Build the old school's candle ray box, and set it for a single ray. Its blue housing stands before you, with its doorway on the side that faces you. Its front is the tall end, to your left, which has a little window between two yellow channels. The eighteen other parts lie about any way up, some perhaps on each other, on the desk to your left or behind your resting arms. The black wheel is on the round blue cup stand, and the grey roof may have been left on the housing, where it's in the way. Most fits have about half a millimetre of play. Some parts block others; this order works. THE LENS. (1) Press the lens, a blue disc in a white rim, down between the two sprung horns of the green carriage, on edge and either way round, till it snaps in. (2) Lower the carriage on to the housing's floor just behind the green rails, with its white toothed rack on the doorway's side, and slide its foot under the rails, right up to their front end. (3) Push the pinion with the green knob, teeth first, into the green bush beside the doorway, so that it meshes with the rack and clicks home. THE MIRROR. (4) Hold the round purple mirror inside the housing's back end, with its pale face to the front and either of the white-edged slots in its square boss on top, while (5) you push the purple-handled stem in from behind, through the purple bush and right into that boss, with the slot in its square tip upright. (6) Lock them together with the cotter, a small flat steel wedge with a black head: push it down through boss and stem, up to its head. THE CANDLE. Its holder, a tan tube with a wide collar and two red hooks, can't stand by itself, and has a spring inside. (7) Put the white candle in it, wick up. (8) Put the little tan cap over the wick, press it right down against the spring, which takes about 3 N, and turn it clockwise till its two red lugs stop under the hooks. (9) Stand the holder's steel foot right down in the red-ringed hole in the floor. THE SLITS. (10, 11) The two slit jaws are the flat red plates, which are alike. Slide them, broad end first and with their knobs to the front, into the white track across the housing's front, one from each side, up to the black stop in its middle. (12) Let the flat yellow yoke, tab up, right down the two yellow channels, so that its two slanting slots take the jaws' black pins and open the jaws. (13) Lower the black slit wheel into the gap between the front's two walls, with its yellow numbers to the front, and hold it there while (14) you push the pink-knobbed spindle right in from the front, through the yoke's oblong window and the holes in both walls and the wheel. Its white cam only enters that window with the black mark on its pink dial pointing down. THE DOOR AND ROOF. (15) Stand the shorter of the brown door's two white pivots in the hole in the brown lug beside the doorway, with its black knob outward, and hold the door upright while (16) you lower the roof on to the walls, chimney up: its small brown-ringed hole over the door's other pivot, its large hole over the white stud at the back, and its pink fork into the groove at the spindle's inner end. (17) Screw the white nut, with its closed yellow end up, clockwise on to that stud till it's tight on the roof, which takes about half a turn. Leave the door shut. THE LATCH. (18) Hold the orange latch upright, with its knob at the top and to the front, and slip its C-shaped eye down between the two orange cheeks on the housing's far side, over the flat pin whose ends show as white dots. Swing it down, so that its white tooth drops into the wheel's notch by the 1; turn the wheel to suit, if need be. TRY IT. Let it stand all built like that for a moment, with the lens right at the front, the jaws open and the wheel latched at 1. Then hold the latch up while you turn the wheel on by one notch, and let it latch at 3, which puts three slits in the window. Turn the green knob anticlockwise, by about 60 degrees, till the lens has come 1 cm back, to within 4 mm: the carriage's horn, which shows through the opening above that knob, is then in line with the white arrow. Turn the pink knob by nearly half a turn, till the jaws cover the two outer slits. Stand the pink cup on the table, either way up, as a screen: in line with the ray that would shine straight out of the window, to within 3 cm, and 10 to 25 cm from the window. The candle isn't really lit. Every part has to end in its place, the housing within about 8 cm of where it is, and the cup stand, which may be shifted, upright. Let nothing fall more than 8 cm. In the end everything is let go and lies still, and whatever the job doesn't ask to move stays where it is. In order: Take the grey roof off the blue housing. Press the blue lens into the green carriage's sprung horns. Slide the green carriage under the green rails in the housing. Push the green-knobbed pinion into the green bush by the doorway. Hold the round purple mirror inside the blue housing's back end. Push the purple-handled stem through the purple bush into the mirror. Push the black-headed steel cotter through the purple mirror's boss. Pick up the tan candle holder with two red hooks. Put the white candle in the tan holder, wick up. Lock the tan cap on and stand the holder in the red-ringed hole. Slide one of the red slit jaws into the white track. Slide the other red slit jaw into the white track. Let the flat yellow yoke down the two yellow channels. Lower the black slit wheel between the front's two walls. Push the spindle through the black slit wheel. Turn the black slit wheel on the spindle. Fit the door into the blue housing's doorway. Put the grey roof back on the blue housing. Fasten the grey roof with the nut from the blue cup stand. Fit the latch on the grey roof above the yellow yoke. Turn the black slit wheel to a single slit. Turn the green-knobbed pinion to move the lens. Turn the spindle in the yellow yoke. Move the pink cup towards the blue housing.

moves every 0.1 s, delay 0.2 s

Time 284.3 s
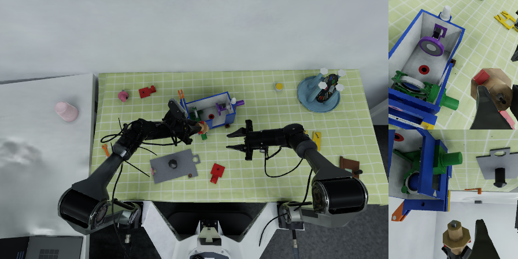C571 R518715311413549508494505400033 L491701324574561529554473420026

L458454512500479508490
L463453502497479506490
L472457493492480504490
L480460486489480502490
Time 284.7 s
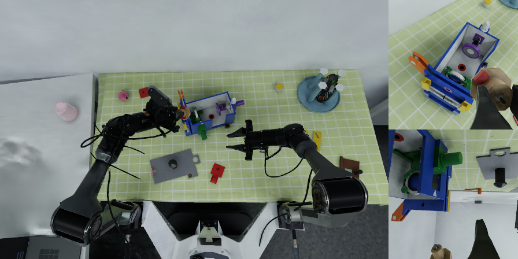C571 R518715311413549508494505400033 L476687331558567546572484432026

L495477499487486507490
L508491515486491512490
L518509526489499513490
L522523529492504512490
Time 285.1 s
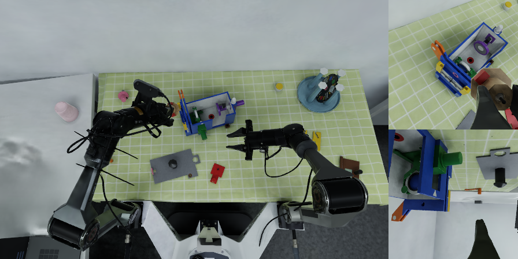C571 R518715311413549508494505400033 L471674329545576548584483448026

L524527527495508511490
L526528525496510509490
L526528523497511508490
L526529522498512508490
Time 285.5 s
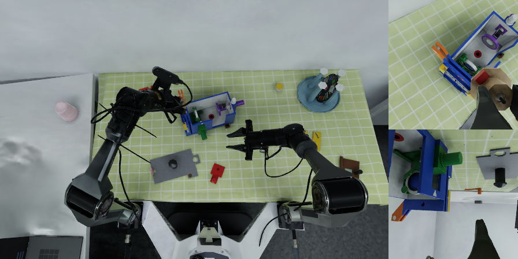C571 R518715311413549508494505400033 L478681338535586538583490446026

L526531520498512508490
L526532518498512507490
L526533516498512507490
L525534514498512507490
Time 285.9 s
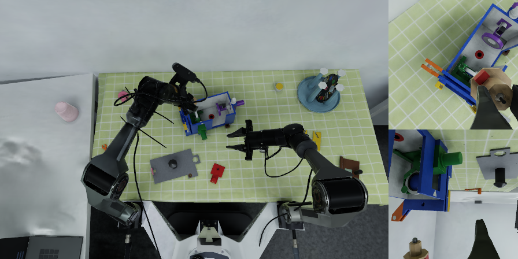C571 R518715311413549508494505400033 L486691344532590530576495435026

L525535513499511506490
L524536512499511506490
L524537511499511505490
L524537511499510505490
